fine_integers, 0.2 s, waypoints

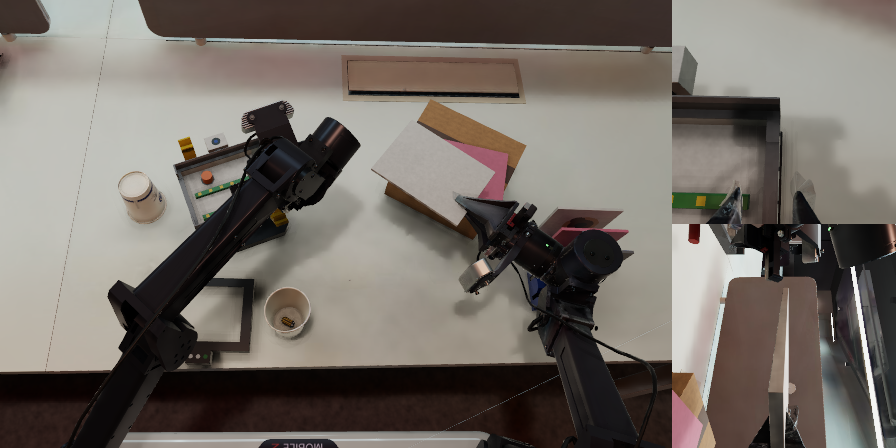R 360 -243 246, 62 79 0, 0 0 100, 5. L 477 39 162, 61 27 -74, 40 -92 0, 27. Camera 8 -11 957, 41 -6 -91, -2 -100 6
36038,-24329,24596,6335,18410,18350,497,47677,3919,16160,-27459,-5627,-10493,2662

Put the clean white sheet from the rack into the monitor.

36040,-24330,24592,6338,18410,18350,0,48203,4337,16056,-27205,-5789,-10654,2630
